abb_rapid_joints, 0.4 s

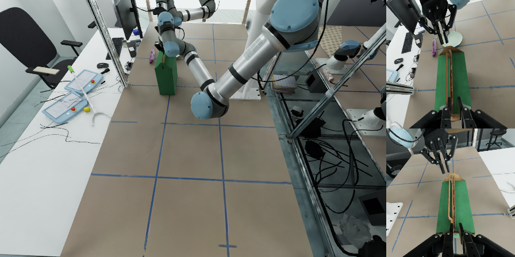R joints 64 -45 78 -53 156 -13, 628 -138 340, -8 61 -79, 99 -2 -12, 16. L joints -55 -137 -94 -108 -131 24, 598 63 351, 17 -49 -86, -98 3 -21, 18. Camera 388 1115 996, 1 -56 -83, -100 -3 1
T_ROB_R: MoveAbsJ [63.8,-44.7,78.2,-53.2,156.5,-13.3], vmax, fine, tool0;
T_ROB_R: g_MoveTo 16.3;
T_ROB_L: MoveAbsJ [-54.6,-137.2,-94.4,-108.3,-131.5,23.6], vmax, fine, tool0;
T_ROB_L: g_MoveTo 18.0;

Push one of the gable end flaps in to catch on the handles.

T_ROB_R: MoveAbsJ [64.2,-50.0,78.1,-33.5,153.6,-3.4], vmax, fine, tool0;
T_ROB_R: g_MoveTo 18.0;
T_ROB_L: MoveAbsJ [-54.5,-142.6,-91.3,-96.9,-132.1,28.2], vmax, fine, tool0;
T_ROB_L: g_MoveTo 35.4;
